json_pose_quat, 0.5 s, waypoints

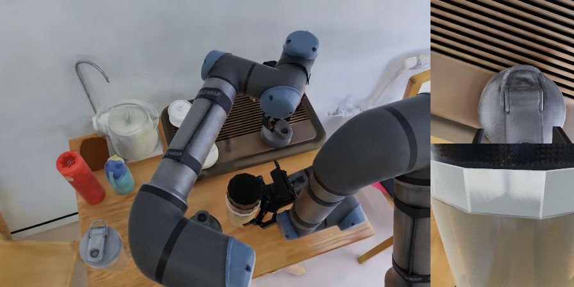R 366 -182 27, 1 94 -34, 100 -1 0, 78. L 547 -366 138, 0 1 -100, 30 -95 -1, 58. Camera 70 -12 1007, 47 -16 -87, -32 -95 0
{"right": {"position": [0.366, -0.182, 0.027], "rotation": [0.404, -0.582, -0.576, -0.408], "gripper": 0.078}, "left": {"position": [0.547, -0.366, 0.138], "rotation": [0.003, -0.988, -0.151, 0.001], "gripper": 0.058}}

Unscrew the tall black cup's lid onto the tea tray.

{"right": {"gripper": 0.038}, "left": {"position": [0.500, -0.311, 0.193], "rotation": [0.003, -1.000, -0.026, 0.001]}}
